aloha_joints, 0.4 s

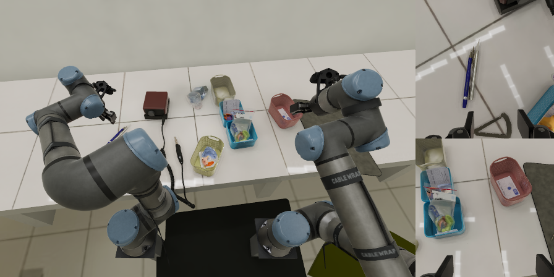R joints -72 -54 -112 -78 82 16, 370 -361 408, 46 0 -89, 0 -100 0, 88. L joints -51 -87 -110 -67 84 59, 475 470 212, 13 -3 -99, -36 -93 -2, 51. Camera -159 9 1040, 54 -1 -84, 0 -100 1
[-0.895, -1.524, -1.926, -1.174, 1.461, 1.037, 0.58, -1.260, -0.934, -1.959, -1.368, 1.428, 0.275, 1.00]

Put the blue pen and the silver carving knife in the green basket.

[-0.932, -1.843, -1.871, -1.000, 1.572, 1.162, 0.44, -1.260, -0.934, -1.959, -1.368, 1.428, 0.275, 1.00]
